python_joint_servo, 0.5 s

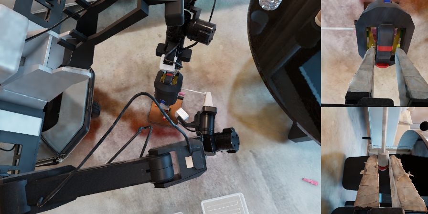R joints 18 130 -102 -34 63 -137, 468 -11 263, 13 99 -8, 1 8 100, 12. L joints -46 101 -88 28 15 75, 331 59 331, -7 -32 -94, -97 23 0, 29. Camera 298 -308 987, 0 33 -94, 100 0 0
right.servo_j([0.307, 2.270, -1.786, -0.588, 1.103, -2.388])
right.gripper.move(0.012)
left.servo_j([-0.802, 1.765, -1.539, 0.483, 0.267, 1.311])
left.gripper.move(0.029)

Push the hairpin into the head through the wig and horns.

right.servo_j([0.326, 2.236, -1.633, -0.700, 1.078, -2.381])
right.gripper.move(0.000)
left.gripper.move(0.028)
